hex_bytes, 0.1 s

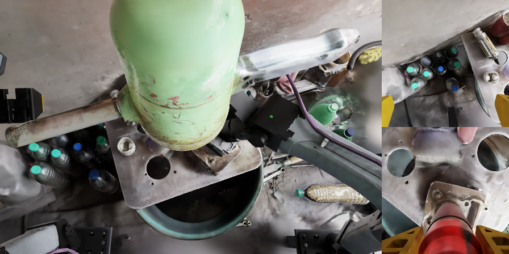R 55 656 231, -35 91 21, 51 0 86, 45. L -370 517 250, 1 88 47, 100 -1 0, 93. Camera 824, 0 93 36, 100 0 0

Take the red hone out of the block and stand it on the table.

8017F8806800800800BA3800800800800800800000
